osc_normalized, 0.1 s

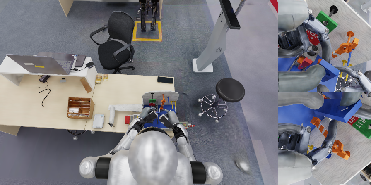R 364 -83 290, 24 77 -59, 97 -13 22, 28, tips 45 125 104, 42 159 117, 15 109 55, -1 115 59, -24 114 57. L 366 -58 314, 14 -90 -42, -98 -7 -17, 6, tips 38 -124 80, 42 -131 123, 17 -105 64, 1 -110 63, -23 -110 63. Camera -19 39 1316, 47 3 -88, 4 -100 -1

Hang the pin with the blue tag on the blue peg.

[0.003, 0.015, -0.003, -0.007, -0.004, -0.001, 0.35, 0.000, 0.000, 0.000, 0.000, 0.000, 0.000, 0.000, 0.000, 0.000, 0.000, 0.000, 0.000, 0.000, 0.000, 0.000, 0.000, 0.000, 0.000, 0.000, 0.000, 0.000, 1.00, 0.000, 0.000, 0.000, 0.000, 0.000, 0.000, 0.000, 0.000, 0.000, 0.000, 0.000, 0.000, 0.000, 0.000, 0.000]
